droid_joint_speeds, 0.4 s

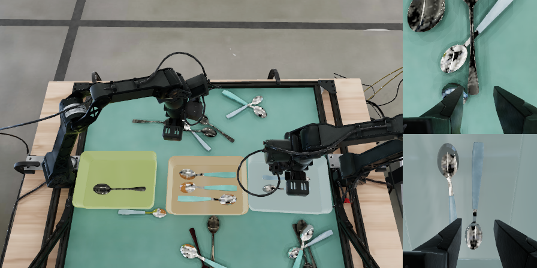R joints -2 73 48 -65 0 3, 2 -273 93, 0 0 -100, 100 -7 0, 28. L joints 25 124 103 -69 -1 32, 181 84 81, 1 -1 -100, -99 11 -1, 26. Camera -290 -16 1016, 42 2 -91, 0 -100 -2

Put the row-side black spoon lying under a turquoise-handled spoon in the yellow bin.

[0.00, 0.00, 0.00, 0.00, 0.00, 0.00, 0.64, 0.00, 0.03, -0.07, 0.09, 0.02, -0.01, 0.78]
